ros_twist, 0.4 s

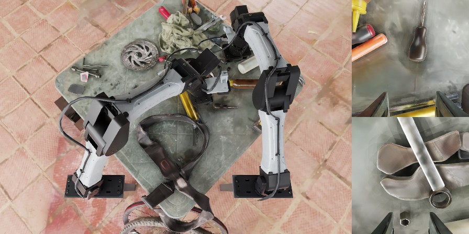R 509 -224 44, 8 3 -100, 20 -98 -1, 33. L 314 -106 103, 8 -42 -90, -99 -12 -3, 45. Camera -11 6 828, 32 0 -95, 0 -100 0

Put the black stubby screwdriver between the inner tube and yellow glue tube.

right_twist: {linear: {x: -0.002, y: 0.001, z: -0.001}, angular: {x: 0.00, y: 0.00, z: 0.00}}
right_gripper: {position: 0.032}
left_twist: {linear: {x: 0.002, y: -0.041, z: -0.079}, angular: {x: 0.01, y: 0.02, z: -0.09}}
left_gripper: {position: 0.043}
